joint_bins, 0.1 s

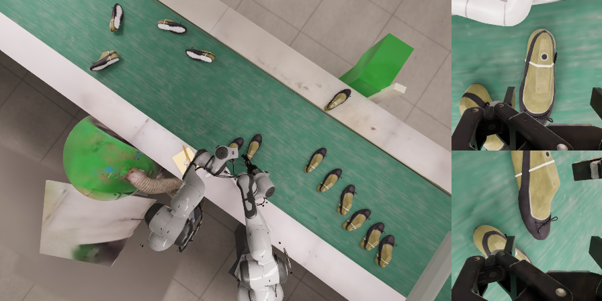R joints 40 33 -1 -104 71 161 1, 581 175 174, 24 59 -77, 36 68 64, 89. L joints 11 12 -11 -132 1 147 7, 540 307 158, 6 -2 -100, 14 99 -1, 89. Camera 496 260 1511, 5 4 -100, 57 -82 -1

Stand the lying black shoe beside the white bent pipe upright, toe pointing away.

128 128 128 128 128 128 128 254 128 128 128 128 128 128 128 254
